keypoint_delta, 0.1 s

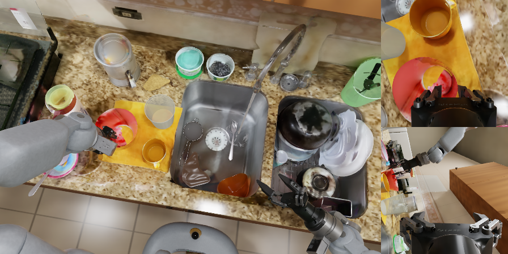R 212 772 125, -76 -28 58, 34 -94 0, 101. L -278 958 281, 6 98 20, -45 21 -87, 33. Camera 1265, 0 94 33, 100 0 0

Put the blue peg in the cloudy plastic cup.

R500500500498504500501496500 L500489497493503488506497513
